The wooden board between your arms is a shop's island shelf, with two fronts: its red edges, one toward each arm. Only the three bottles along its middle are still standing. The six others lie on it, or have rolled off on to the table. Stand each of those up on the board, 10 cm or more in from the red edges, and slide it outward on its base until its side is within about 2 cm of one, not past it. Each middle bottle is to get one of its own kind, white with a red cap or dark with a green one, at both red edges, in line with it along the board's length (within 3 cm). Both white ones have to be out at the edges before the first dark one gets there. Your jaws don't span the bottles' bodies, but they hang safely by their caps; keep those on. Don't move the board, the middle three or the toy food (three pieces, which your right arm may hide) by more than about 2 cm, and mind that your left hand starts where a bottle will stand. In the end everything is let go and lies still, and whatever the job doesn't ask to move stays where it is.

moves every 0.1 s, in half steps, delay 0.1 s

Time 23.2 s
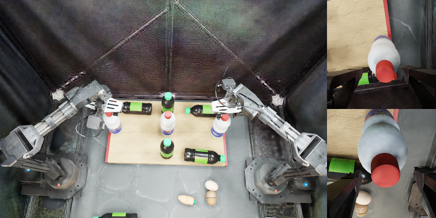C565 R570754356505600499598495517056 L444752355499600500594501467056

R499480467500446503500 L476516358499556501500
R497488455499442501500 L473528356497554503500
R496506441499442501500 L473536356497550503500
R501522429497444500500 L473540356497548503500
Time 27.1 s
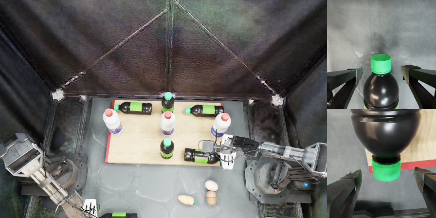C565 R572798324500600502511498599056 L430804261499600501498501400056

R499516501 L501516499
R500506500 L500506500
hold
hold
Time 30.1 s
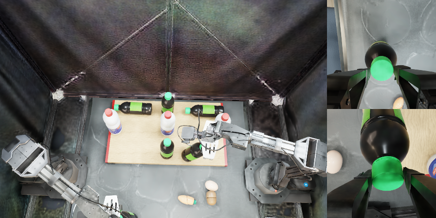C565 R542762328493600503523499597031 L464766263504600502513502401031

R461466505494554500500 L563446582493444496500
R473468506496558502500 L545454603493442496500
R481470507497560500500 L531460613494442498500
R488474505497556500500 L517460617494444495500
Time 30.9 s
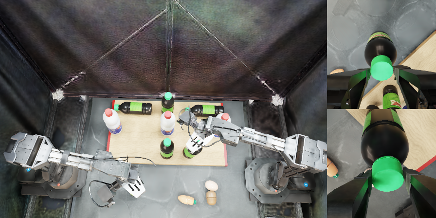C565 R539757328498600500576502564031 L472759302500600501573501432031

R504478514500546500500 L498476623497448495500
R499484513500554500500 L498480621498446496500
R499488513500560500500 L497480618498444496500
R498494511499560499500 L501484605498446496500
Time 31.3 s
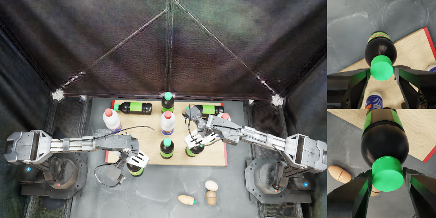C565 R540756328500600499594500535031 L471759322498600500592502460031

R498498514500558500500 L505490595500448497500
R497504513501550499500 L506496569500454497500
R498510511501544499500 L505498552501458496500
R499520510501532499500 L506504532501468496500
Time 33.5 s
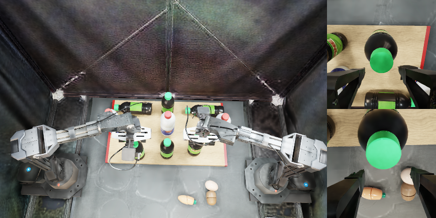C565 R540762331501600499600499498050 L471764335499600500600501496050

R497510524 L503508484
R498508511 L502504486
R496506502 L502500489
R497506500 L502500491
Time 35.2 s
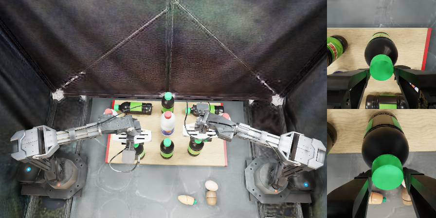C565 R540763334501600499600499498031 L472765334499600500600501496031

R506500500 L493500499
R510502498 L489500501
R525502496 L473500500
R542502495 L460500500499500501490
R559502493 L444500504
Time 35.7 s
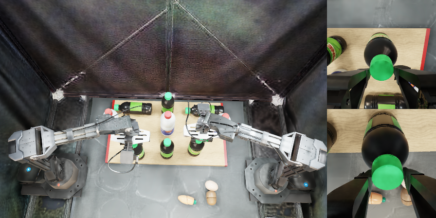C565 R543763334500600499600500499031 L468764333499600500600501495030

R572502491 L432502507499498504490
R577502491500502494490 L427500510
R579504489 L425502509
R577502491 L424500510499500504490
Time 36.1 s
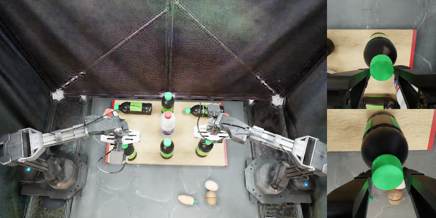C565 R553763332501600499600499498031 L458765333498600500600502495030

R579502492 L425502509
R570502493 L434500508
R562502493 L441500507500498503490
R546502496 L457500507
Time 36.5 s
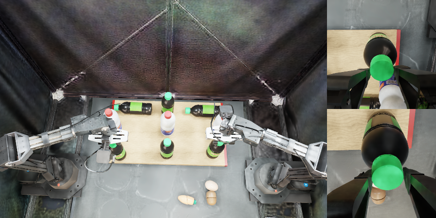C565 R564763331501600499600499498031 L446765334497600499600503495030

R535502496 L468500506
R521502497 L482498508
R511500499 L492498506
R506502500 L495500506
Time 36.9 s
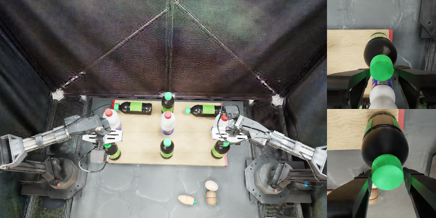C565 R568763330502600499600498498031 L443765334496600500600504495030

R506502500 L496500504
R506502500 L496498504
R506502500 L496500504
R506500500 L499498504
R506500500
hold
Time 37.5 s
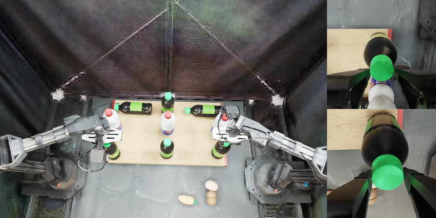C565 R568763330502600499600498498031 L442765335496600500600504496030

hold
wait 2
R500500500501500499527 L501498501500500500527
R500500500501500499527 L500498500500500500527
R497490500500506500522 L501488501500494500522
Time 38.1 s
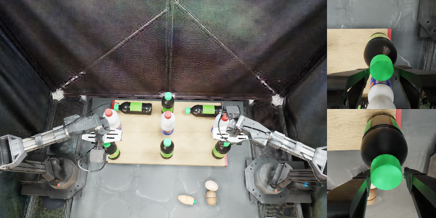C565 R569763331503600499600497498052 L442764335496600500600504495052

R494482500500512500505 L503480503499486501500
R484460512499530501500 L511462518497468503500
R475444526500544503500 L520450531498454506500
R460450555500558503500 L538454563496440507500
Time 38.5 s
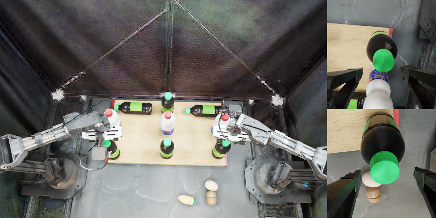C565 R567757333503600499597497477056 L445757338495600498599506516056

R444460579501566501500 L553462585495434509500
R431480599500568500500 L562480605496434510500
R427498607500566500500 L565492614496436510500
R426520608501566501500 L556510618498436511500
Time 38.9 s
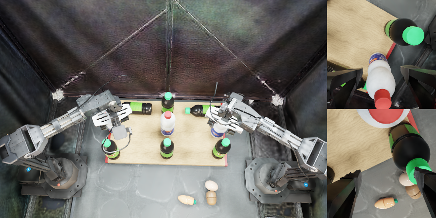C565 R556754349503600498580497439056 L456753356490599493583512554056

R426534605500566503500 L547520622499436510500
R427548604500564503500 L520538622499436510500
R430558601500564503500 L498550621501438511500
R432566598503562503500 L467568610501438511500
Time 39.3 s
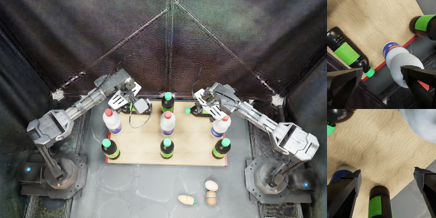C565 R546762365502600497553496415056 L460759375487599489559517579056

R435572595503562503500 L448580598502440513500
R443570583503558503500 L441582579504446511500
R451568574503554503500 L440586559502450513500
R462554555503546503500 L450578536501460511500
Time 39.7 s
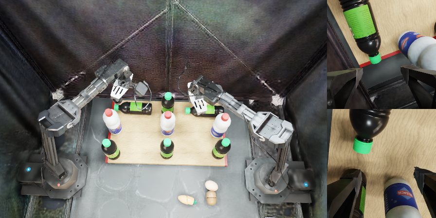C565 R536778381501600497515497401056 L450775391484598484524519595056

R473544540502538504500 L460570521501466508500
R482528524502528504500 L475550507502476507500
R488518513502520504500 L484536500500482506500
R491502508502512504500 L494520495500492503500
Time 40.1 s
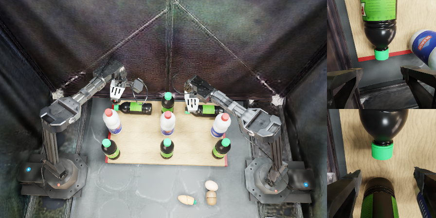C565 R533784385500600497500497400056 L446783393483597483510519598056

R493496502 L494510495
R494492500 L496504496
R493492502 L496502496
R493492502 L497502497
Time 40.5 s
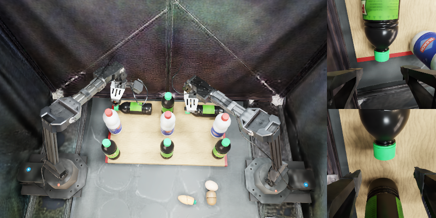C565 R533785385500600497498497400056 L446784393483597483509519598056

R493490502 L496502496
R496492502 L497500497
R497494500
R500496500
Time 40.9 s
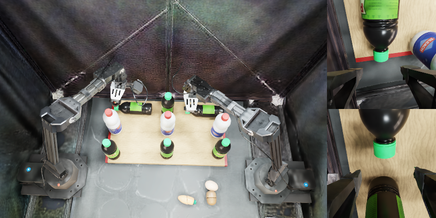C565 R532784385499600497497497400056 L446784392483597482508520598056

R499496501
R499496501
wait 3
R500510500 L499508499
R501522499 L496520496
R503548497 L492542491
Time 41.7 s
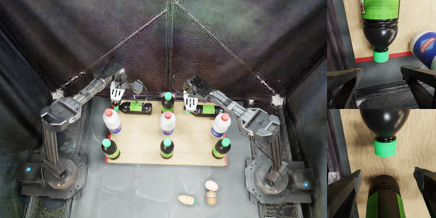C565 R532785385498600498497498400056 L445786392483597482508520598056

R504570496 L489558488
R504574496 L488560489
R504572493 L490556491
R505556494 L493544493
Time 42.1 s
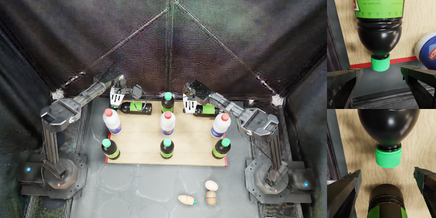C565 R532794386497600499497499400056 L443795390483597483508519598056

R505546494 L494536495
R505530494 L496524496
R507524493 L497518495
R507518493 L497514497
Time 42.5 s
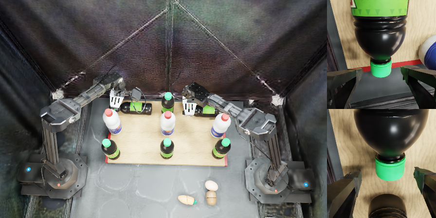C565 R532798386497600499497499400056 L443798390484597484508518598056

R505516494 L497512497
R507516493 L497512497
R507516493 L499512499
R505510494 L497510497
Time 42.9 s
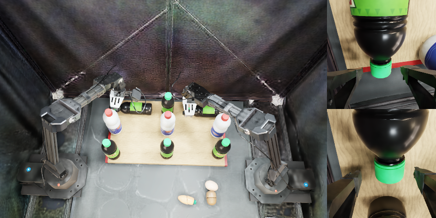C565 R532799385498600498497498400056 L443799390483597483508518598056

R501506496 L499506499
hold
hold
hold
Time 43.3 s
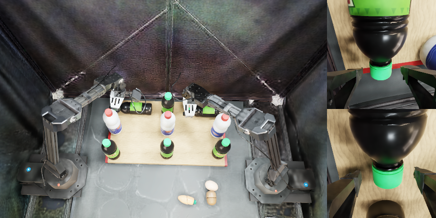C565 R532800385498600498497498400056 L443800390483597483508519598056

hold
R500500500501500499460 L501500499500500500460
R500500500500500500460 L503500500500500500460
R499498501500500500460 L500500500500500500460
R500500500500500500471 L500500500500500500470
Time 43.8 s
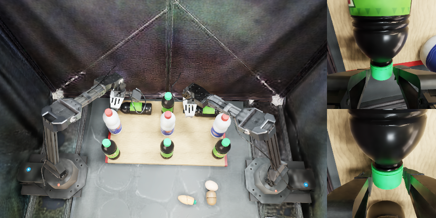C565 R533800385499600498497498400031 L443800390483597483508519598031

R497500500500498500471 L501498501500500500470
R499500501500500500471 L501500499500500500470
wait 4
R501492501501500499505 L501496499500500500505
R501480501 L500492500
R504458501 L500488500
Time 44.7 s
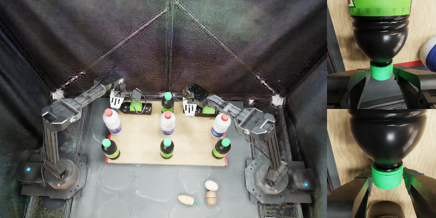C565 R533799385500600497497497400031 L443800389483597482507519598031

R507434501501500496500 L501480501503500497500
R521402500502500494500 L506468502504500496500
R536374502504500496500 L504458504507500493500
R560360502505500497500 L509442505506502490500
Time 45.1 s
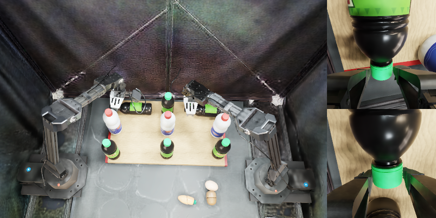C565 R536790384505600495497495400031 L442798389483597482507520598031

R578358502505500497500 L513432506509502487500
R595370504505500497500 L520426504510502485500
R603384501505500497500 L527420505510500485500
R605406496504500496500 L533416505512502484500
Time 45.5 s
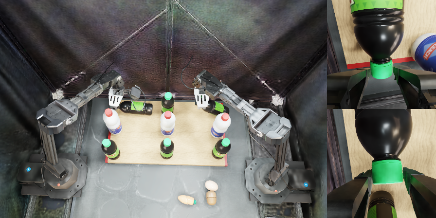C565 R550771384508600495497495400031 L444790389488598484507517598031

R600420495 L543414503513502485500
R570444493501482499500 L550414501513502485500
R543460493501462501500 L557416499512502484500
R522466490500446503500 L561420498513502482500
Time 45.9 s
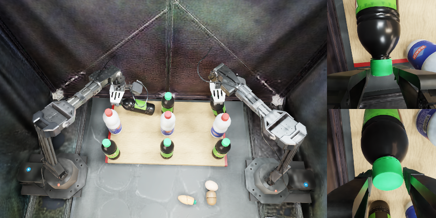C565 R563762383510599495513494401031 L451778389495599488508512599031

R515464486499438504500 L565422496513502482500
R506460481497436503500 L569426497512502484500
R497456479497434503500 L572428494512502484500
R481452476498434506500 L571438496510502485500
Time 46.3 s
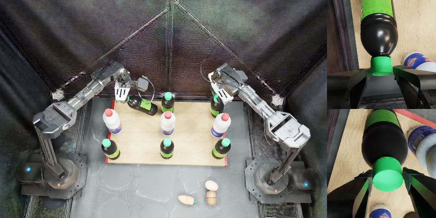C565 R564760380512599494551489415031 L462769388502600494509506599031

R469446472499432507500 L566446497509500487500
R461444471501432508500 L562456499508502488500
R460446473501432508500 L559458499508502488500
R465452480501432508500 L547466498505512491500
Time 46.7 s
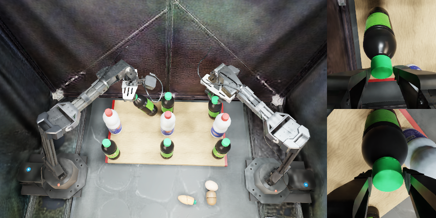C565 R558754376511599495583488445031 L471763387507600496510503599031

R471458485502432507500 L537468501505520494500
R477470490500432506500 L530472502505530497500
R478476494499432504500 L528472501505534497500
R483480498499432504500 L524472500507536498500
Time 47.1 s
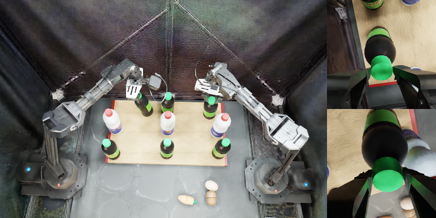C565 R555751375510599497598489486031 L475762388506600496526502596031

R486484501498434506500 L523470499507538498500
R487486502498432506500 L520470499505540497500
R489488504498432506500 L517474499505540497500
R489488504499432504500 L513474501505538497500
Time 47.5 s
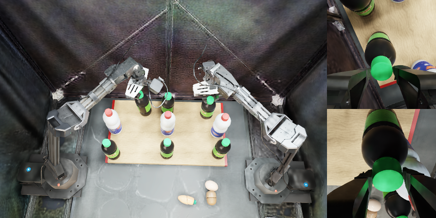C565 R554750375510599498597491524031 L476760388504600496546502589030

R489488504500434506500 L510476501505536497500
R489488504499432507500 L508476499505534497500
R488488505499432507500 L508476499505532497500
R488490508500432506500 L508474499505530497500
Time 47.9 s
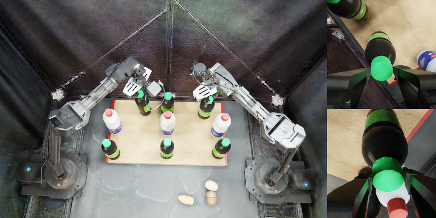C565 R553750376509600499578494563031 L476759388503600496563501578030

R488490508500434506500 L507474498505528497500
R489492509500434506500 L503474497505526497500
R488490511499432507500 L500474500504524496500
R487492512499432507500 L499472499504524496500
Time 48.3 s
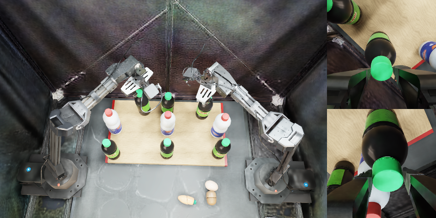C565 R551751377508600500544497590031 L475758388501600496574501567030

R487492512500432506500 L497470500505524497500
R485494514500434506500 L499470501507526495500
R485494514499434507500 L499472501507530495500
R485494516499434507500 L500474500505532494500
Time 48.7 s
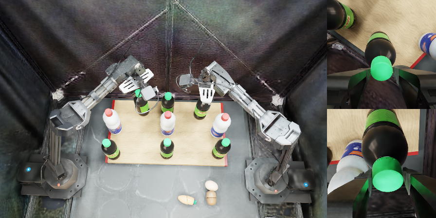C565 R549752380506600500496500600031 L475758388500600497585502552030

R484496515499432507500 L499474499505534497500
R484496518502432507500 L499476499505536497500
R486498519502434507500 L499476499505538497500
R486498519501434508500 L500478497504536496500
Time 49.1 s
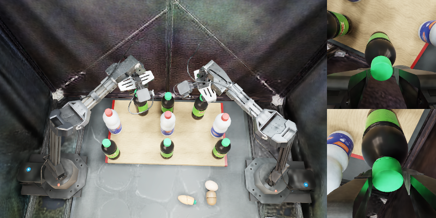C565 R547753382504600501459501591031 L474758389499600497594502534030

R486500519500434506500 L500482497503536497500
R487500518500434506500 L500484497504532498500
R485502516500434506500 L498488496504530498500
R487502515502434507500 L500492497504528498500
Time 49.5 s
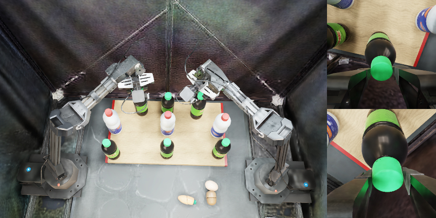C565 R544756385502600501420501561031 L474759390498600498599502513030

R490502515502434507500 L501492496503526497500
R492502512499438507500 L501492496503524497500
R492506509500442506500 L501494496503522497500
R493504507500448506500 L501498496503516497500
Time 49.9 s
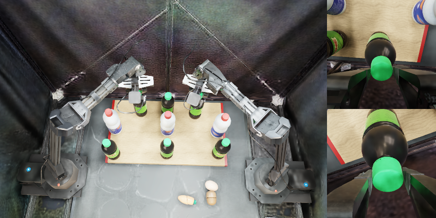C565 R542759387500600501403500525031 L473761390497600497600503500030

R496502504500454506500 L501500496503512497500
R499508501500466503500 L501498496503508497500
R500514500500474503500 L501502496503506497500
R501514499500486503500 L501504496
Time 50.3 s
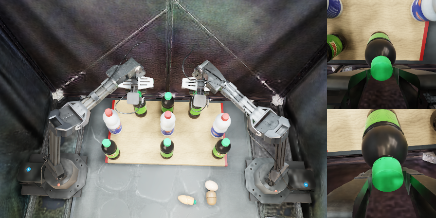C565 R541761387499600501400499504031 L473762390498600498600502497030

R503516500 L501508496
R504506498 L503506497
R504500498 L503506497
R504500498 L503504497
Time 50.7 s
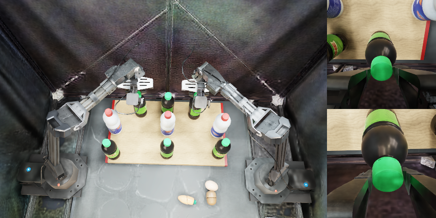C565 R541763387498600501400498502031 L473762390499600499600501497030

R504500498 L503504497
R504500498 L503504497
R504500498 L504504496
R504500498 L501504496
L500504497
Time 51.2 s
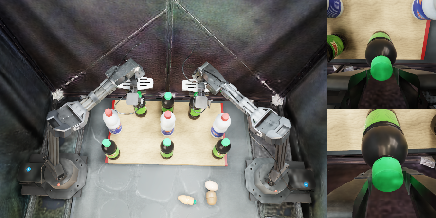C565 R541763387498600501400498502031 L473762390499600499600501496030

L500504497
L500504497
L501504499
L501504499
